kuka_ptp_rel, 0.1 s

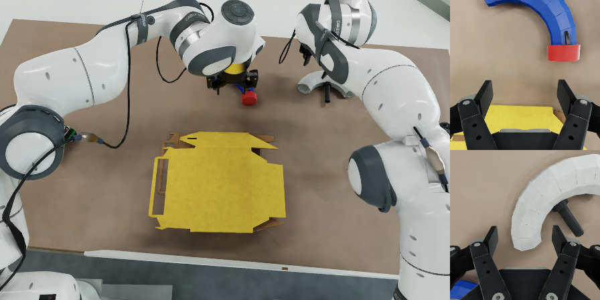R joints 20 45 -14 -64 11 107 48, 737 -250 77, -1 0 -100, -65 -76 0, 70. L joints 4 46 -60 -81 47 108 -63, 611 12 106, 13 1 -99, 9 -100 0, 74. Camera 8 1 965, 43 2 -90, 7 -100 2

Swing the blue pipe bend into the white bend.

R: PTP_REL {A1 0.30, A2 -0.10, A3 -0.01, A4 -1.13, A5 0.06, A6 1.02, A7 0.09}
R: GRIP(70.2)
L: PTP_REL {A1 -2.75, A2 2.02, A3 0.94, A4 3.91, A5 0.35, A6 -1.17, A7 0.33}
